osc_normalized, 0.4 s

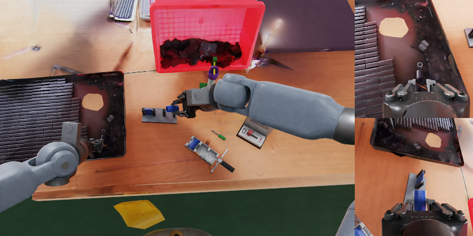R 562 -12 121, 28 52 -80, 93 5 36, 26. L 480 267 47, 49 -7 -87, -13 -99 0, 24. Camera 155 0 901, 43 -3 -90, -5 -100 1

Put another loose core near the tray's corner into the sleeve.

[-0.087, -0.027, -0.006, -0.309, 0.080, 0.153, 1.00, 0.000, 0.000, 0.000, 0.000, 0.000, 0.000, 0.54]
